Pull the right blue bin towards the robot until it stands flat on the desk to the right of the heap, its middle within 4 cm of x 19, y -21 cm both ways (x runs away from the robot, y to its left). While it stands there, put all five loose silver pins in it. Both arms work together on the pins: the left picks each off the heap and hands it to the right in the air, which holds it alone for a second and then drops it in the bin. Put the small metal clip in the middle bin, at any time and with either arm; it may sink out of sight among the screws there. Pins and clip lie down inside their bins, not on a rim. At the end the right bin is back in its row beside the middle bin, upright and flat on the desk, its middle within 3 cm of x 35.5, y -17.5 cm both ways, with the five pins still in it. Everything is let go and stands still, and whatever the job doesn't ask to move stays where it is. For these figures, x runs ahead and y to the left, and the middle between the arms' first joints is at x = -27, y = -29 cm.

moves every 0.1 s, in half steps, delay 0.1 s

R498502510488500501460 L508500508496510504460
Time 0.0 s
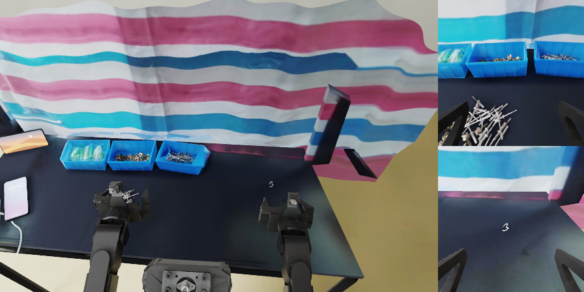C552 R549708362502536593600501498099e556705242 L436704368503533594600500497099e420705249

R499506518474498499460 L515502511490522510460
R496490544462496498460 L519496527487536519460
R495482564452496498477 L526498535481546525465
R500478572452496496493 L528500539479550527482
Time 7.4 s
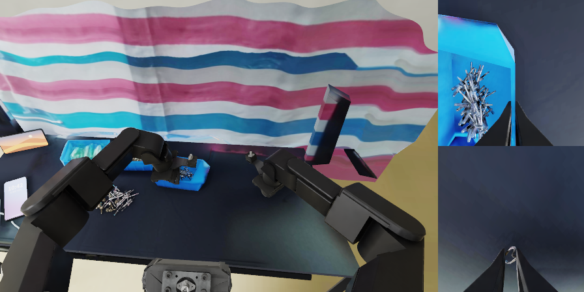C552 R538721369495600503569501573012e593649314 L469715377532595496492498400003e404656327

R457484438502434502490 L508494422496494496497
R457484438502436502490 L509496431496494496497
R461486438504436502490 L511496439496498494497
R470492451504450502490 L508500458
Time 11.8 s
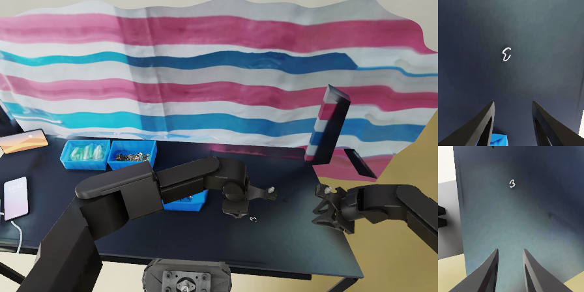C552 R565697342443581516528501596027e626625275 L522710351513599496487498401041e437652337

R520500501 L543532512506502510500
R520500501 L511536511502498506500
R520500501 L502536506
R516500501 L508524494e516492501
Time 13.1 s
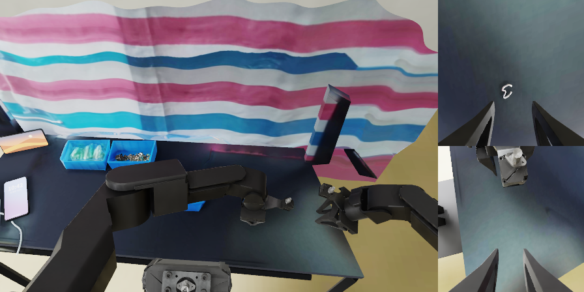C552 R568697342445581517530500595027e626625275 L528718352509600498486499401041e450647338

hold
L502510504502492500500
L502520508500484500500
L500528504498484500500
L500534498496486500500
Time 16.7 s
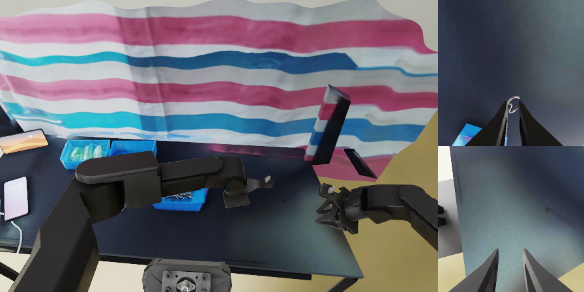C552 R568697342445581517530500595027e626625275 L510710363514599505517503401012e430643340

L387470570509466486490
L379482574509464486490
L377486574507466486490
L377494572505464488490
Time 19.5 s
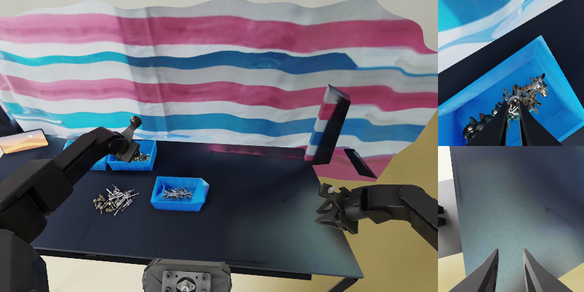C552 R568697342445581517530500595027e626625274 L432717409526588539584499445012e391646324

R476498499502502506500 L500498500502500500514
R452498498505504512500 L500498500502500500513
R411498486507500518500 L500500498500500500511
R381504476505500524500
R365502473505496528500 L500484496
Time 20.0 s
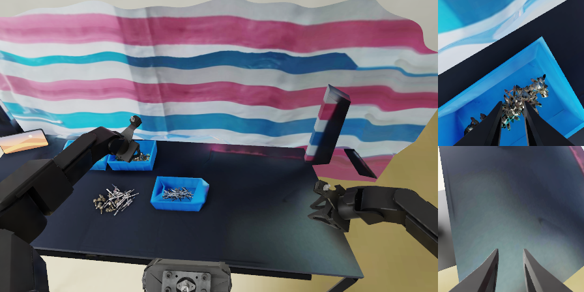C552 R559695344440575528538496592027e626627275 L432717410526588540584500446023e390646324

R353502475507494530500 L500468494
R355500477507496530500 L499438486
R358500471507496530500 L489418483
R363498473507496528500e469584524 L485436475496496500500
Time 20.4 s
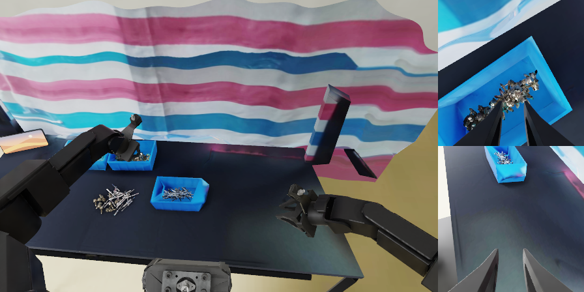C552 R536694345429561536542495591027e623637279 L431710406525589538584499446023e387645322

R360496471505496530500e461594524 L489462473488490499500
R359494475508498532500 L483498441474480497500
R363494475507498530500 L466514416464470500500
R365492475507498530500 L455528398460470500500
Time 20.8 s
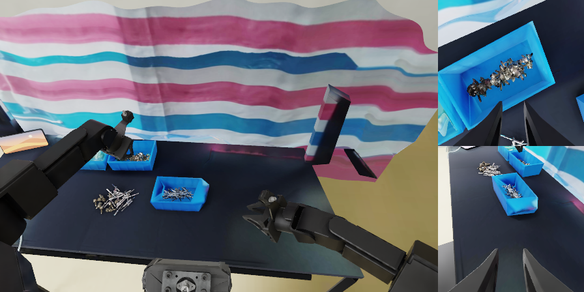C552 R514694344422545543545495589027e615652284 L427707396520595525592490462023e381644317

R367492472507498530500 L459528398458472498500e466518456
R367494472505500530500 L472522425470478499500e478514469
R368494472505500530500e412604510 L486522453482484497500
R370496470505498530500e406600505 L491524474490494500500
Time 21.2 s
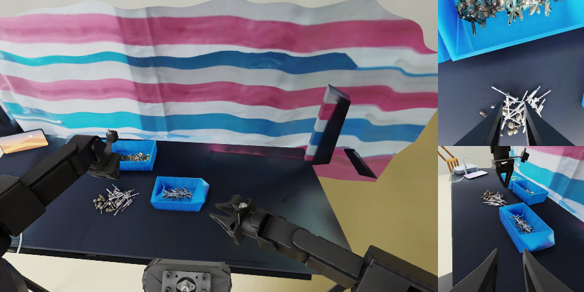C552 R491691343416527547548494588027e602668289 L421713380518598505597483483023e376646311

R379498478503502528500 L491530486
R403502489503504522500 L492528492
R415504486501502518500 L492526494
R439512483499500512500 L494522496e502492506
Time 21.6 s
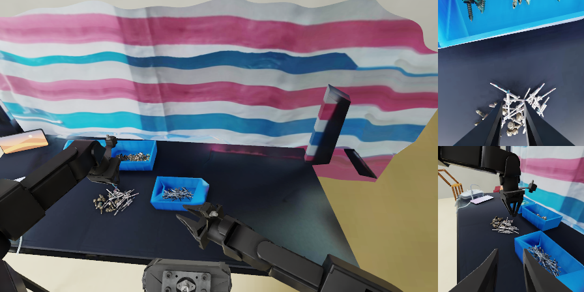C552 R472689342415510551551497586027e587681290 L420717379519598505597482484023e376647310

R455510482496498508500 L496516496e502490508
R473508485 L492510496
R481506485 L490498506
R483506485 L492500504
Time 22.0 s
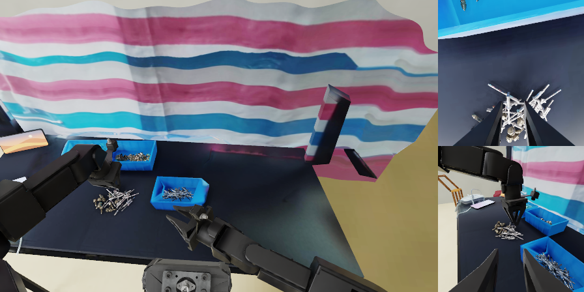C552 R470690342415508552552498586027e583684291 L420719378519598503597482484023e376647311

R483506485 L492500502
R483506485 L494500502
R483504485 L494500502
R487502487
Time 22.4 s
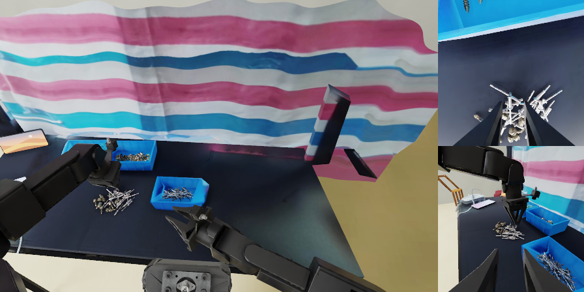C552 R468690341414508551551499586027e583684291 L420719378518598503597482484023e376647311

R494500494
R496500496
R496498498
hold
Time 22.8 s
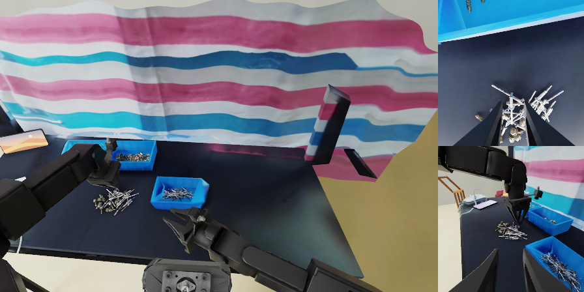C552 R468690340414508551551500586027e582685290 L420719378518598503597482484023e376647311

hold
hold
L500502500500500500492
L500504500500500500493
L498508500
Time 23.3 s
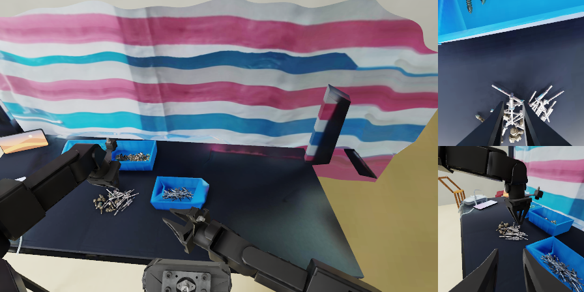C552 R468690340414508551551500586027e582685290 L419719378518598503597483484016e376647311

L500512500
L500514498
L504516498
L508516498
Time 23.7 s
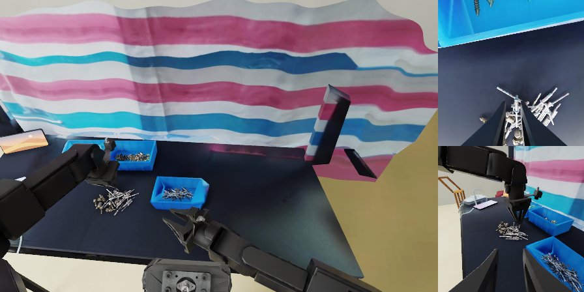C552 R467690340414508551551500586027e582685290 L418720379518598504597483485016e376647311

L510514498
L508512496
L506510494
L506510494
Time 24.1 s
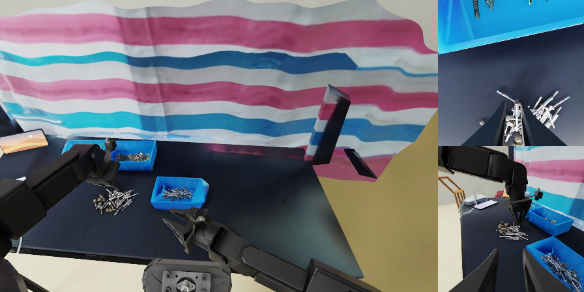C552 R467690340414508551551500586027e582685290 L418721380518598504597483485016e377647312

L508510494
L508510494
L506508494
L504504496
hold
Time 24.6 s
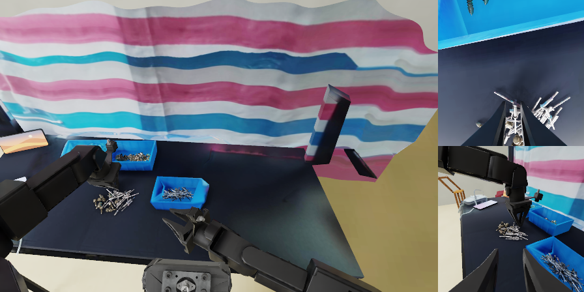C552 R467690340414508551551500586027e582685290 L419722379518598504597483484016e377648312

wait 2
L502502500
L502504500
L502502500500500500484
L498502498500500500484
hold
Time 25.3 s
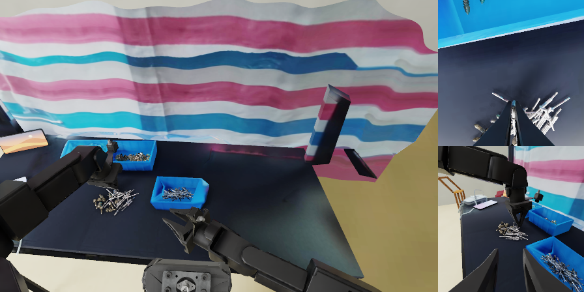C552 R467690340414508551551500586027e582685290 L420722379518598504597483484003e377648312

hold
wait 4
L498488500
L500476500
L502462500
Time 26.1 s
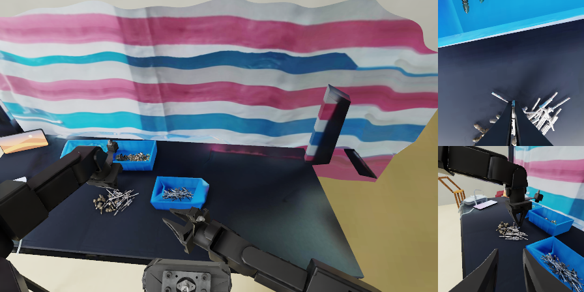C552 R467690340414508551551500586027e582685290 L420722378518598502597483484003e377648311

L502452502
R494504500492502506500 L512450499511508489498
R486510503483502511500 L522452495521514479498
R474520505469504520500 L529450479527518469498
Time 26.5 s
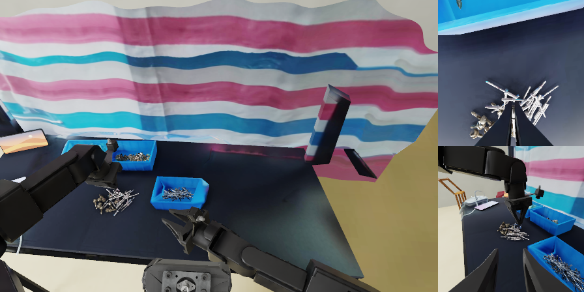C552 R466691339414508550551507586027e580686290 L422716377524597508595478478003e373646307

R469524516461506524500 L536452460530524462498
R465528516455506524500 L542450456532526462498
R465530516453508524500 L544446458532526462498
R465528518455508524500 L546444460534526462498
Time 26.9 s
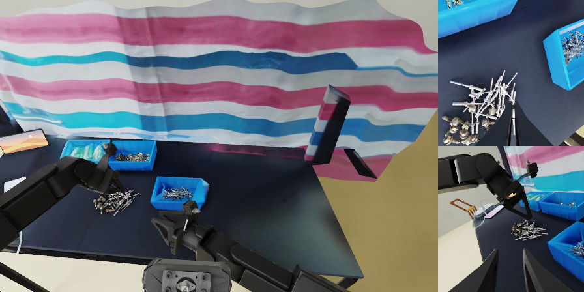C552 R458694341414507550548544576027e571692287 L431708368553583520579461454003e365645297

R465530518455506526500 L542448458532526462498
R465526524467506520500 L538450460530524464498
R465526528478506509500e445520491 L534454466528522465498
R467518526488504505500e454512500 L527460473525518473498
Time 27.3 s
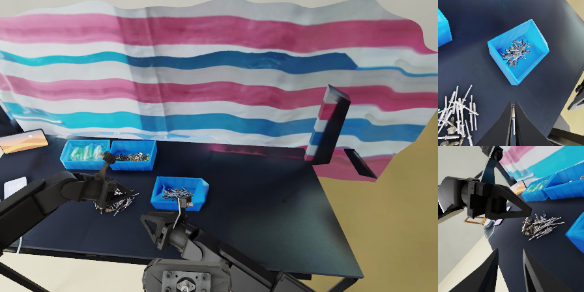C552 R450698344414507550542567561027e561696285 L442699359578558523555454430003e362646290

R471512523494504502500 L515470481519512479498
R485512519 L508474490513508485498
R491506520 L500484500510502494498
R499498518 L496486506506500498498
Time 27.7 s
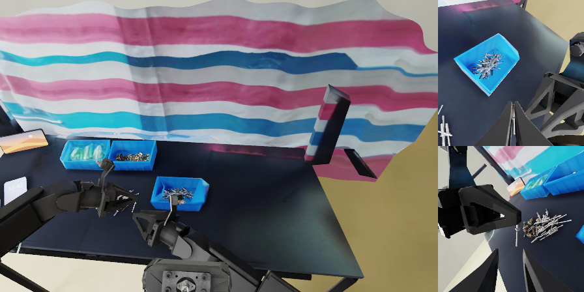C552 R445701346415508551542570558027e555698285 L445696355586547522544455422003e361647288

R501494514 L494490506
R503494512 L494488508
R503492514 L494488510
R503492514 L494488510
R503494514 L492488510
R503494512 L494490508
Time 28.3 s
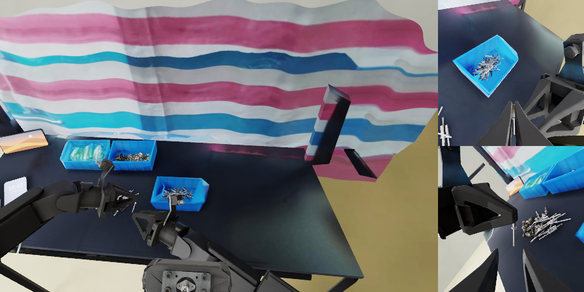C552 R445702346415509551542570557027e555698285 L445695355586546522544456422003e361647287

R503492512 L494494506
R500490510 L496498502
R500492508
hold
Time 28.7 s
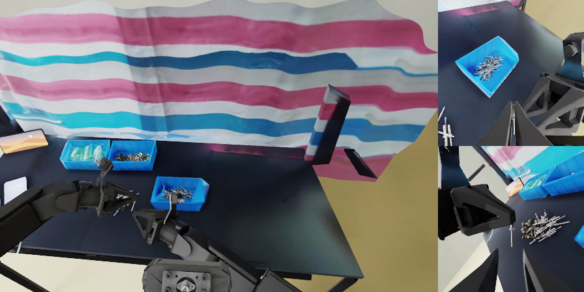C552 R445701347415508552542570558027e554698286 L445695355586547522545456422003e361647287

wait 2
R492502504
R482506509
R475504511
R474504509
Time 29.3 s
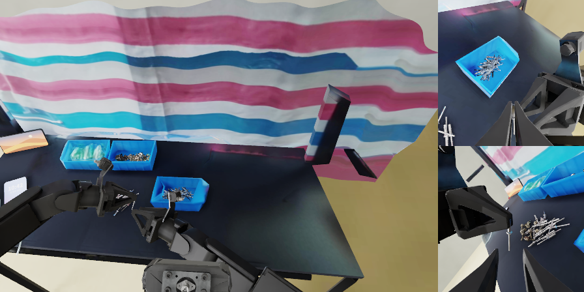C552 R443701349415508552542570558027e553697287 L445695355586547523545456422003e361647287

R480504505
R484506505
R488502503
R490500500
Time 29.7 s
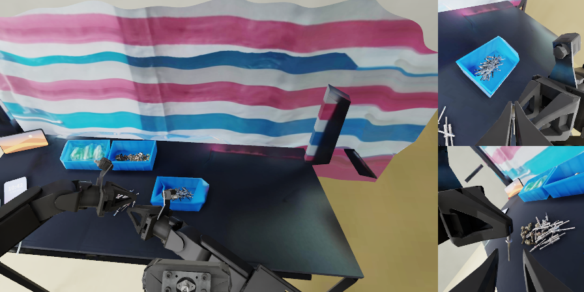C552 R440702350415508552542570558027e550697289 L445695355586547523545456422003e361647287

R494500498
R496500498
R496500496
R496498496
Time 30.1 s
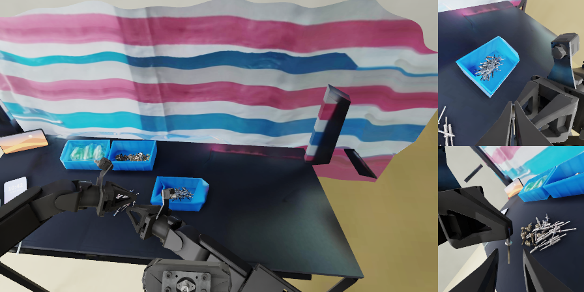C552 R440702350415508552542570558027e549697289 L445695355586547523545456422003e361647287

R498498498
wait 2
R500500498502498500473
R500500500502498500473
R502504502500500498487
hold
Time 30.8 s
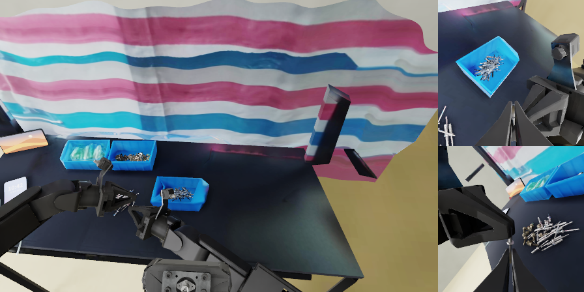C552 R439702350414508551541570559003e549697289 L444695355586547523544456422003e361647287

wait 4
L500500500500500500520
L500498500500500500520
L484492497500500500515
L470484493
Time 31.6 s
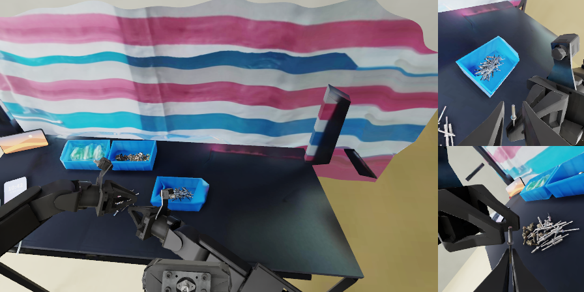C552 R439702350414508551541570559003e549696290 L443694355586546522544455422021e360645286

R512500509502500490498 L460490498502500510500
R525498519503500482498 L464498506507500518500
R546484536509498472498 L475512517514504535500
R566488547510496459498 L479520525516508549500
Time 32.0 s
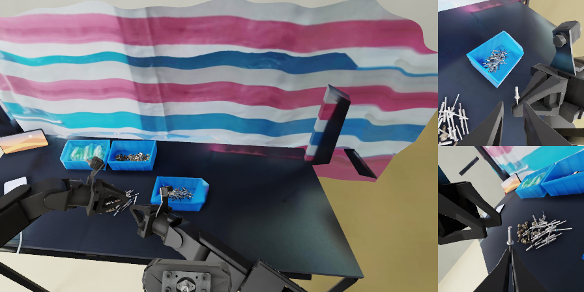C552 R442703353416520550550563560003e552694294 L436697356577559524550466421021e359643286

R573490553512498457498 L489516527519512551500
R566492549512498459498 L497524526519512553500
R554504537508496466498 L507532522517514553500
R554514537507496470498 L513532519517516551500
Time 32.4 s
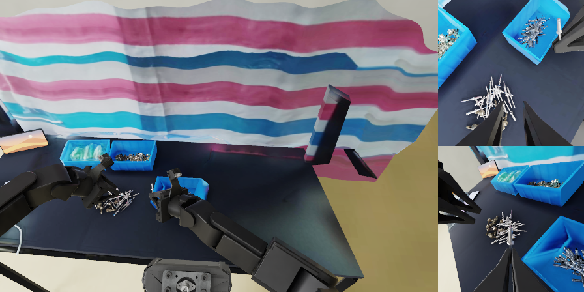C552 R455702363423540550564542565003e560686303 L428703364547583531554501416021e360642290

R556524537505498470498 L509530522517514551500
R556528539505500472498 L505532522517514553500e530528535
R550528536503502476498 L511534517514514549500e534534534
R544528530503502480498 L517536515512512543500
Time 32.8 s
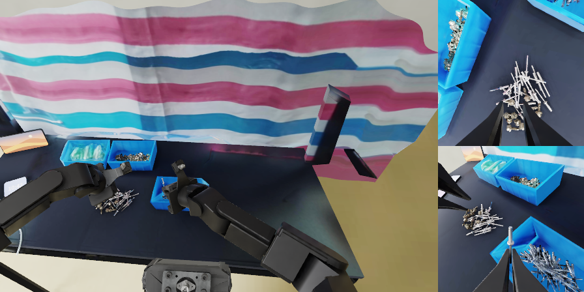C552 R463706369431552550569527568003e564680308 L424709371512590541541533415021e365645297

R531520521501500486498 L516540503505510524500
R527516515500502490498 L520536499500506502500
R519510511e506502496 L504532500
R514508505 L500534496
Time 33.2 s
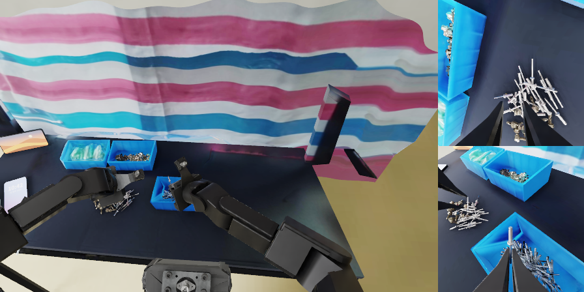C552 R466708371434556550570521569003e565678310 L425714373504590544535540415021e368649300

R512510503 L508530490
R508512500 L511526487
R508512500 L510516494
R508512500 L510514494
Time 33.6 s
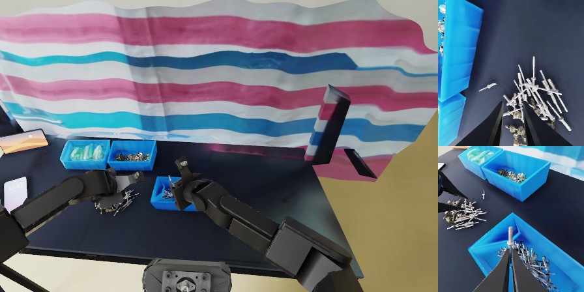C552 R466707372434556551570521568003e565678310 L425716373504590544535540415021e369649300

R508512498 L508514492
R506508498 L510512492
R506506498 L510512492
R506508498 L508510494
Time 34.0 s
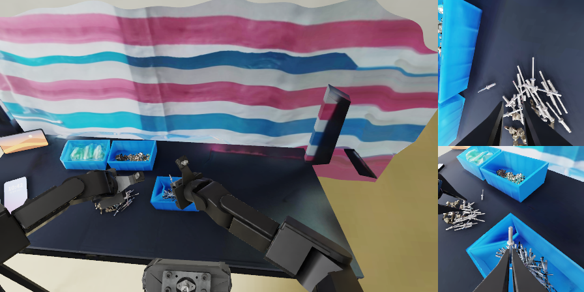C552 R467707372435556551571521568003e566678310 L426717372504590543534540415021e369650300

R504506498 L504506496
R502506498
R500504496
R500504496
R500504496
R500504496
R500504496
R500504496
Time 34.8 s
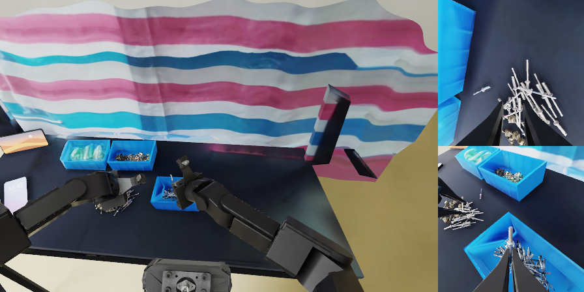C552 R467708372435556551571521568003e566678310 L426718372504590543534539415021e370650301

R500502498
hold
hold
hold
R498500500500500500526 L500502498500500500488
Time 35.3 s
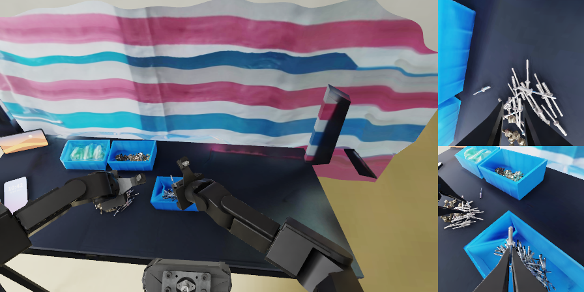C552 R467708372435556551571521568003e566678310 L426718372504590543534539415021e370650301

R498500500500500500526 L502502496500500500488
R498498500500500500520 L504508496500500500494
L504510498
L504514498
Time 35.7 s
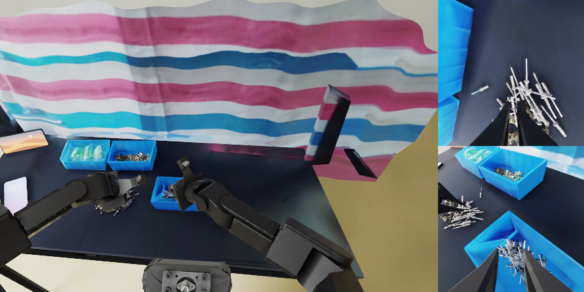C552 R467708372435557551571521568028e566678310 L426719371504590543534539415008e370651300

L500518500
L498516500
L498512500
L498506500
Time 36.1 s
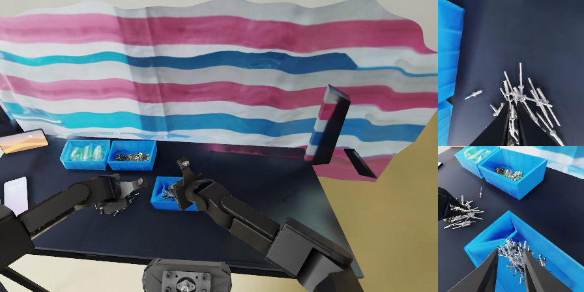C552 R467708372435557551571521568028e566678310 L427722371504590543534539415008e370652301

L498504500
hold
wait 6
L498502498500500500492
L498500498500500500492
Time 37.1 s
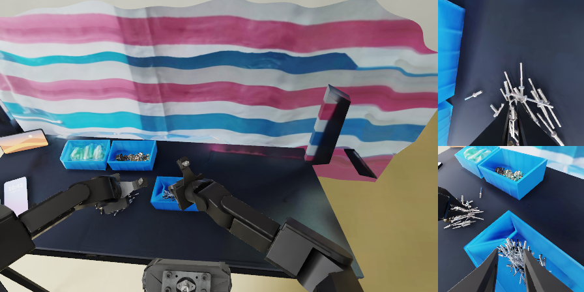C552 R467708372435557551571521567028e566678310 L427722371504590543534540415002e371652301

hold
hold
L500484498
L500472498
L504458500
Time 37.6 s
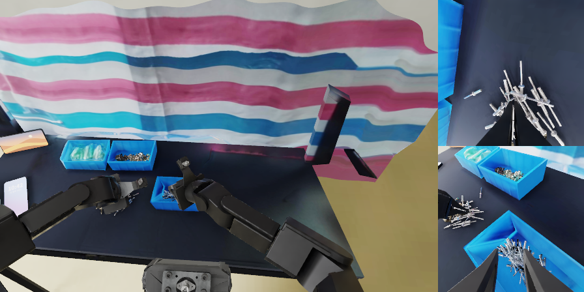C552 R467708372435557551571521567028e566678310 L427722370503591542534538414002e370652300

L502446504
R493490488498500506500 L506444502499498482499
R489480477499500512500 L514444501496496466499
R471464445495502526500 L510442498494492458499
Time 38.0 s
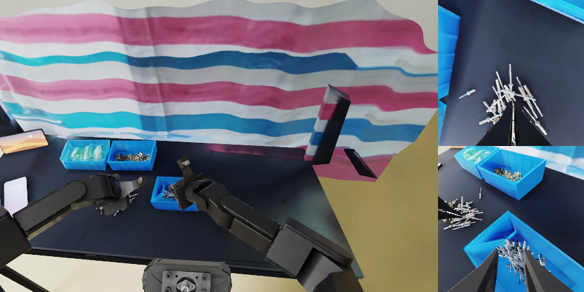C552 R467706371434555551571523567028e566680307 L430717368515592537539529413002e368650299

R458456418490502537500 L517442487489490448499
R451466408486500551500 L517446485489490448499
R456474420487504557500 L517450479487492449499
R460492426485506557500 L515450481487490449499
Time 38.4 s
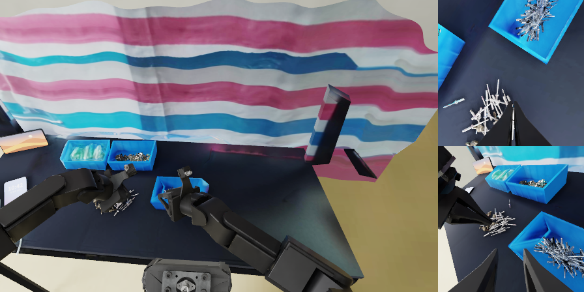C552 R460700358422536551562549561028e565688296 L438708362550582528550499413002e364648293

R454496420485504559500 L509452486487488449499
R453502440486504547500e456552418 L507456486488490451499e488510467
R450508460488504537500e447540441 L507458488486490453499e492514468
R454506494491504522500 L508462494490490460499
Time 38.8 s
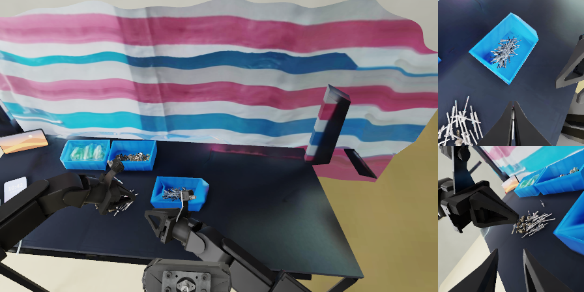C552 R451698345414509551541572556028e560698283 L443699357577560522548468418002e362649288

R460514510494500504500 L504470496493492470499
R475510515 L502474498495494478499
R481500513 L496484502499496488499
R489492511 L494484508502496494499
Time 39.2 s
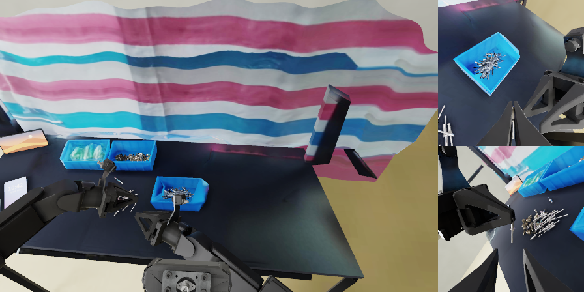C552 R447702346415510551540575553028e554700281 L446696354585548521544456422002e362651286

R490490510 L492486510
R492486510 L492486510
R492486508 L494486508
R492486508 L494486508
R492486508 L494484508
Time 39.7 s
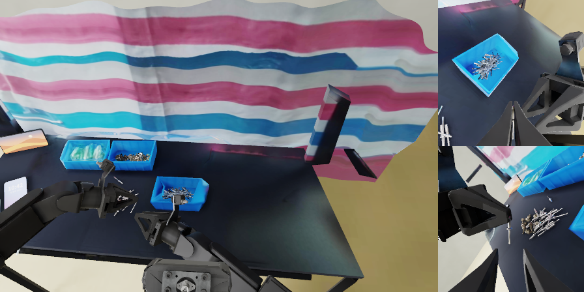C552 R446702346415510551540575552028e554700281 L445696355585547522544456422002e362651285

R494486508 L494488506
R496490508 L496492502
R498494506 L496494502
L498494502
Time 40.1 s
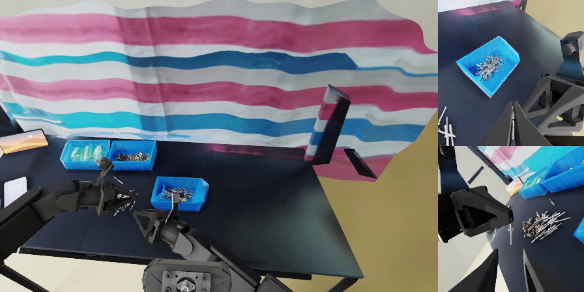C552 R446700347414509551539575553028e553699282 L445695355585547523545456422002e362651285

L500496502
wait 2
R488502505502500500500
R478504507504500500500
R475504511
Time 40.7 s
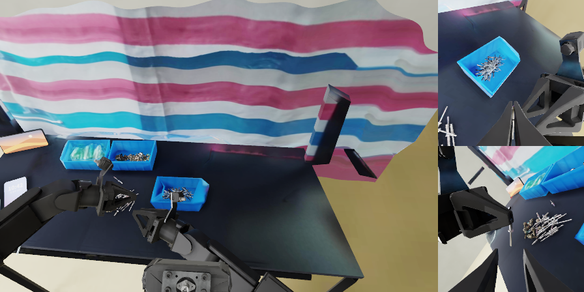C552 R444700348414507551539574555028e552699283 L445695355585547523545456422002e362651285

R477506511
R483506513
R486506509
R492504506
